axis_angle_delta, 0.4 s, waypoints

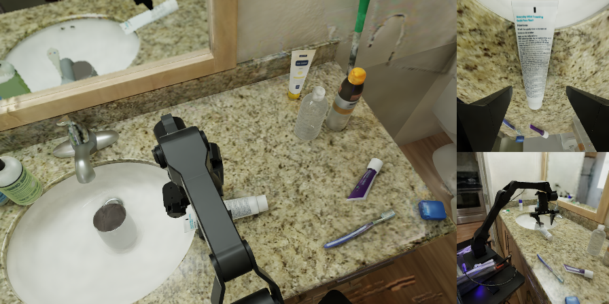R 378 -189 74, -13 -31 -94, 84 -54 6, 74. Camera 146 0 758, 39 -35 -85, -67 -74 -1

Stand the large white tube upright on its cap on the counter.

position: -0.3 0.0 -0.2; rotation: 0.01 0.99 0.17 0.8; gripper: 7.3
